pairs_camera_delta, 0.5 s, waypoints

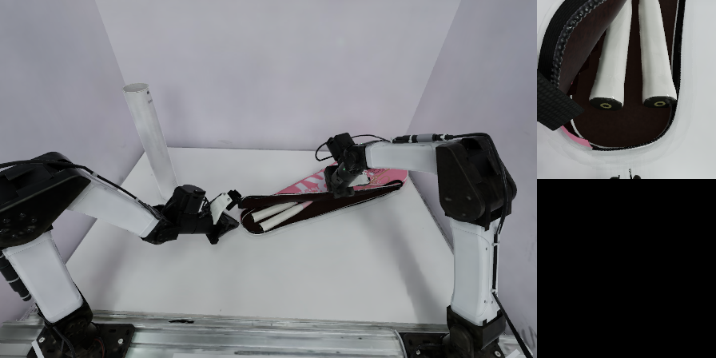R 208 38 856, -10 40 91, -18 -91 38, 2. L -102 133 762, 67 14 73, 55 55 -62, 8. Camera 658, 1 -75 -66

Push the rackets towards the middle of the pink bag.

R: position x=-19 y=-5 z=+9 rotation rx=+21.3 ry=-1.0 rz=+5.1 grip=-2 | L: rotation rx=+0.0 ry=+0.0 rz=-0.1 grip=+1
